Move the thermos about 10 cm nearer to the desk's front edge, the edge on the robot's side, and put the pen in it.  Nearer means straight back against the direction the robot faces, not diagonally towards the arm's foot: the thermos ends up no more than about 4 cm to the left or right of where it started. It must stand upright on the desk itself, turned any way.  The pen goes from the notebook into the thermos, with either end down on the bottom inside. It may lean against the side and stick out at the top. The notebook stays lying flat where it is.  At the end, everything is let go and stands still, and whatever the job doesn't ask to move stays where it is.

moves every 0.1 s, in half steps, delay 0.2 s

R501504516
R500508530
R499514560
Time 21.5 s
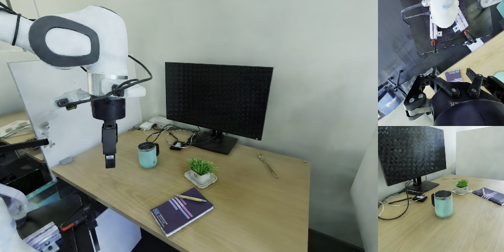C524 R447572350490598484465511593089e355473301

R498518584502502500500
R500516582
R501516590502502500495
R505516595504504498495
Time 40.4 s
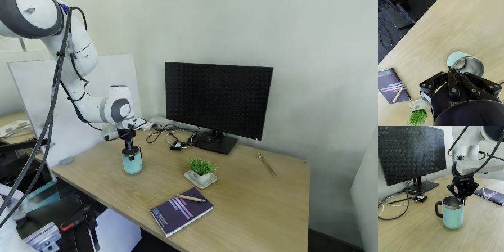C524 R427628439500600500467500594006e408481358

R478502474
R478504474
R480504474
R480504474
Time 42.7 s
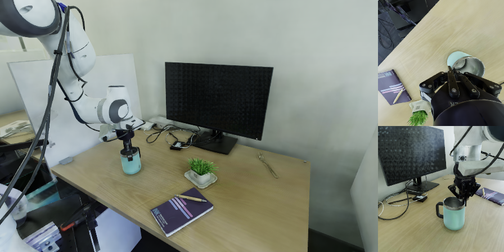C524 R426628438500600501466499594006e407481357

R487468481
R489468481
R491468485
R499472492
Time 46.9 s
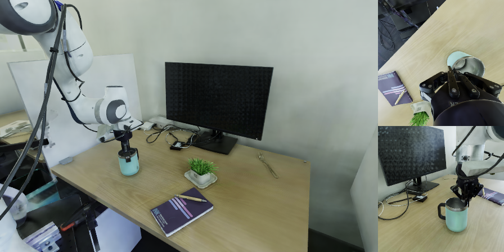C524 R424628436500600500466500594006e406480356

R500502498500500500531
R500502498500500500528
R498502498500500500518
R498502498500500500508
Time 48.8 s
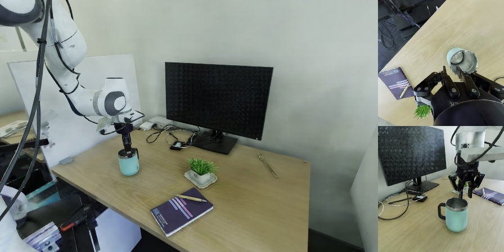C524 R430616435501600501469499595036e403476350

R554480446497506512500
R554486446497512516500
R562488445498514520500
R554486454499512518500
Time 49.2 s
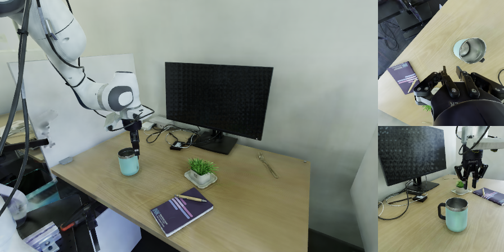C524 R441614427497600500475499597036e403474345

R557484458499512518500
R559482462500514520500
R565484461500516522500
R554486470500512520500
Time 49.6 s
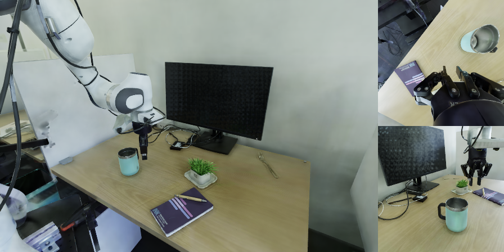C524 R452613420491600500483498599036e406474343

R558490470500512522500
R560494473502514522500
R568496471502516524500
R556498478504512522500
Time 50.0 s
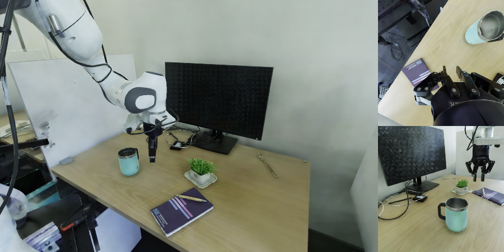C524 R462612413485599500492498600036e410475342

R560500479504514522500
R562504479504514524500
R570506475504516524500
R557504484504512522500
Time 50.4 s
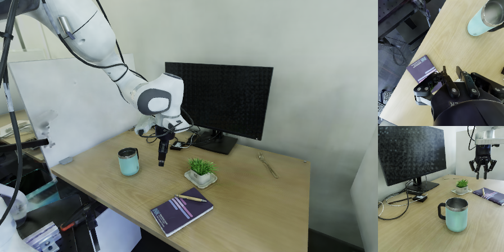C524 R472613407478598502501499600036e416477341

R561510485506514523500
R561516485506514525500
R570520481506516525500
R557516486506514523500
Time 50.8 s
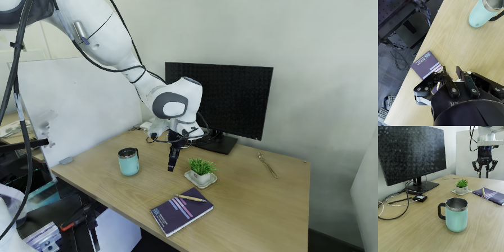C524 R481615402473596503509500600036e422481342

R559524488508514523500
R561530489508514523500
R567536485508516523500
R557530492508514521500
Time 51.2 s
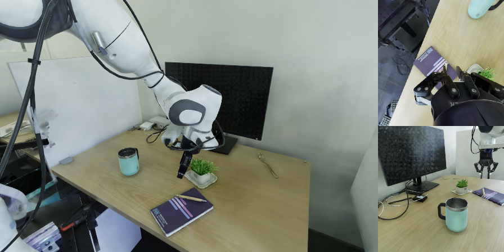C524 R490619396466594505518501598036e430486342

R555532494511510519500
R548532500511506517500
R544530501511504515500
R540526503511504513500
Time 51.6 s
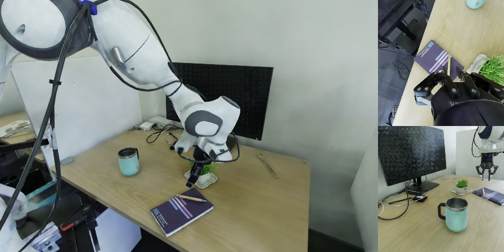C524 R499626391461592507525503597036e438493342

R534520507509504511500
R527514508509502511500
R521508512511500509500
R517504511511500509500
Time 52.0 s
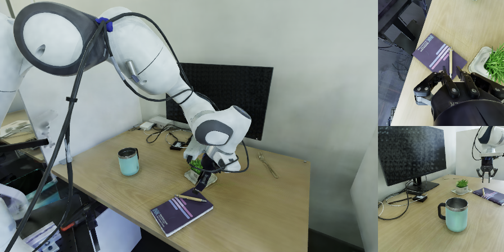C524 R504631388460591508527504596036e443498342

R515502511511498509500
R515502509509498509500
R515502509510498507500
R513502509510498507500
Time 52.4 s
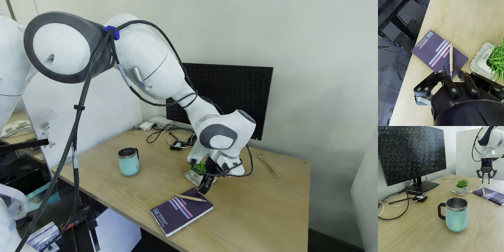C524 R506633388459591508528504596036e445501342

R509498511510498507500
R505494512510498507500
R503492512510498507500
R501490512510498507500
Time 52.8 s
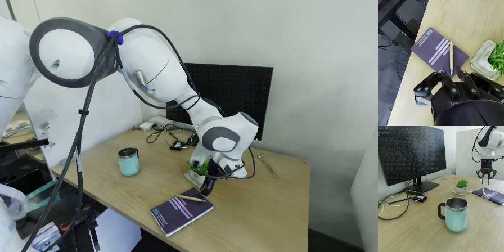C524 R508634387459591508528504596036e446502342

R501490512510498507500
R501492512510500507500
R501494510508500505500
R499498508
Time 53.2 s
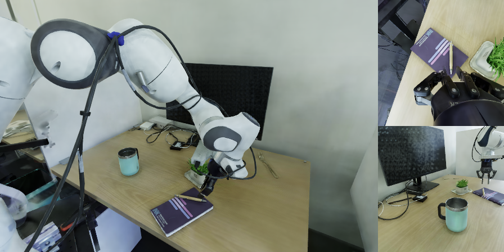C524 R508633388457590510527502596036e447503342

R498500506
R498500506
R498500504
hold
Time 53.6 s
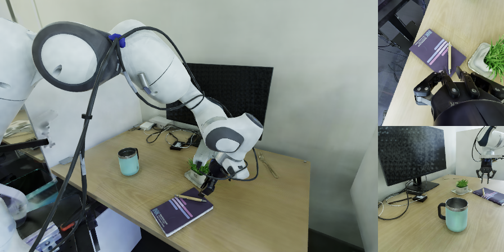C524 R508633389456589512527500596036e448504342

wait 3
R494508500
R490516503
R485532507
R481540509
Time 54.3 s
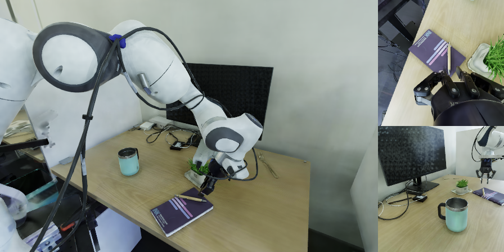C524 R508633389456589512527500596036e448504342

R483542509
R488542505
R492536503
R494530504
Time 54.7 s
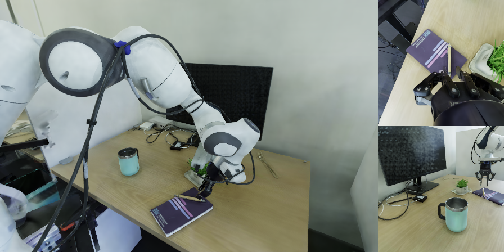C524 R505638390455588512526500596036e449506342

R494526504
R496522504
R496522504
R496524502
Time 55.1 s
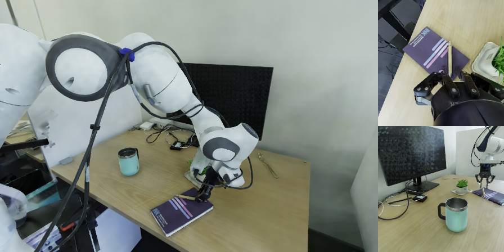C524 R505642390454588513527500596036e450508343

R498520502
R498516502
R500510502
R500506502
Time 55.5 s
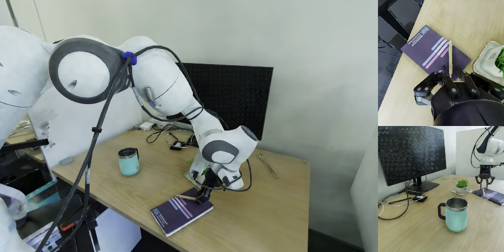C524 R504644390454588513527500596036e450509343

R500506502
R498506502
R496504500
R496502496
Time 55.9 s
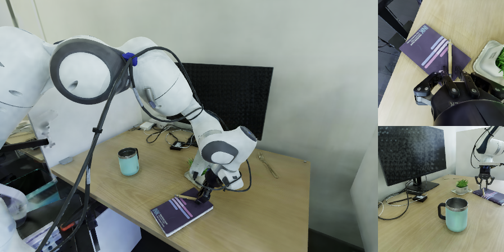C524 R505645391456589513527500596036e450509343

R498500494
R500498494
R498498494
R498498494
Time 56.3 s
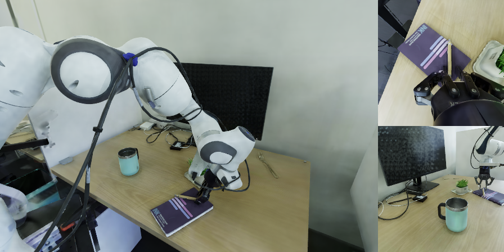C524 R504645391456589513527500596036e450509344

R498498494
R498498496
R498498496
hold
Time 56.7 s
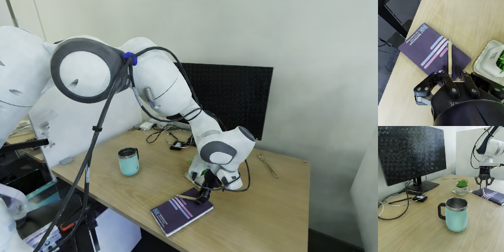C524 R505645391456589512527500596036e450509344

hold
hold
hold
hold
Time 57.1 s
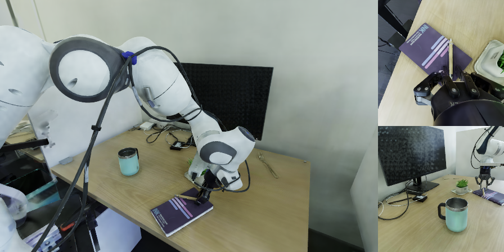C524 R504645390456589512527500596036e450509344

R500498502500502500464
R500498502500502500464
R500498502500502500468
R500500502500502500479
R500500502500502500489
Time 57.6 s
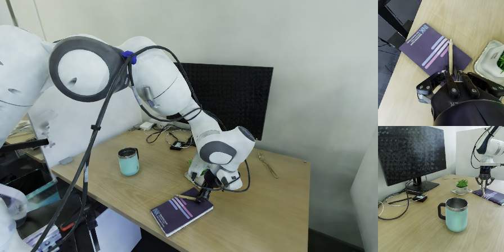C524 R504645390456589512527500596012e450508344

R500500502500502500491
R500500502500502500491
R500500502500500500491
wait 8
R500484502
R500466502
R494430506500500498491
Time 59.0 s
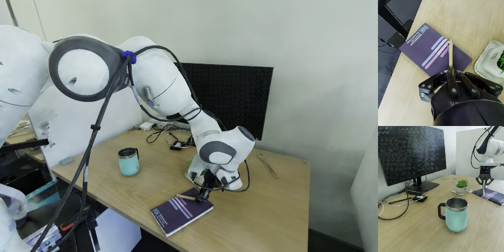C524 R504645391456589512527500596010e449508344

R483400509500498496491
R462374519499492486491
R442358528500486476491
R425364534501480466491
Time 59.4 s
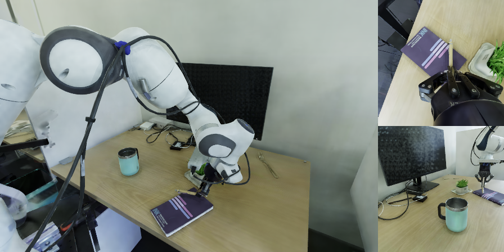C524 R504633394461591513526497597010e442499343

R415376536499476456491
R407394533498474452491
R401406531498474450491
R406422527498476454491
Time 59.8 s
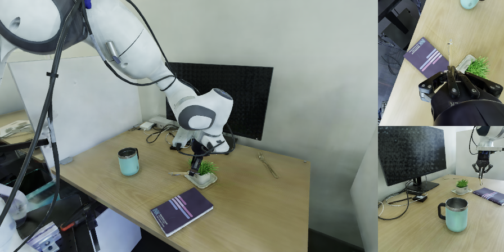C524 R496617403476596512516491598010e429486342

R414432525499478458491
R430444519499480464491
R436452521499480466491
R438454525499480464491
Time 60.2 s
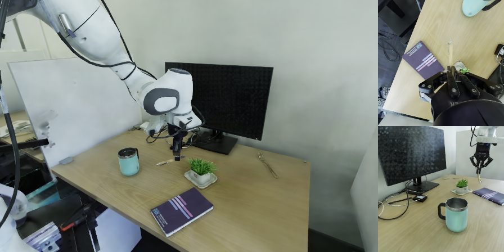C524 R482606411496599511503489599010e412475339

R442460530501482466491
R435460535501482466491
R435460539501482466491
R439464537501484466491
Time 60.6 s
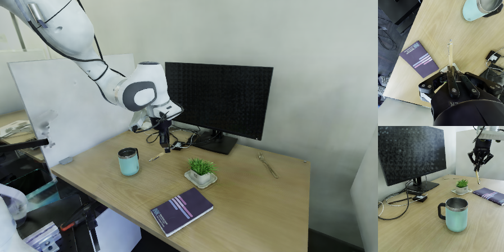C524 R473601417512598513492488599010e402471336

R439466539501482466491
R437468543501482464491
R443470542500484468491
R440472546503484466491
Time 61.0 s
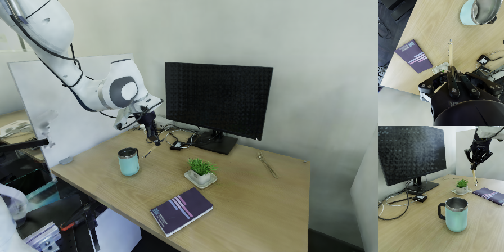C524 R462597424528595515482490598010e395469334

R440472550503482464491
R444476548503482466491
R442478550503484466491
R444480552501484464491
